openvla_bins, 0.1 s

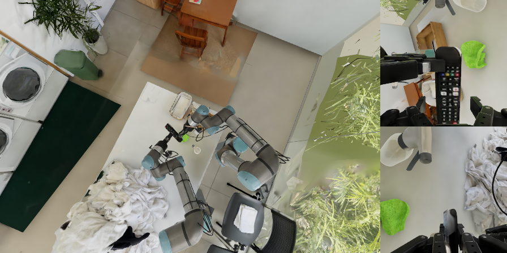R -74 74 1337, -52 58 63, -52 36 -77, 22. L -144 64 1315, 36 -51 78, -52 58 62, 74. Camera 1551, 0 -15 -99

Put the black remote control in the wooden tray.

128 128 128 128 128 128 0 125 133 122 128 128 128 216
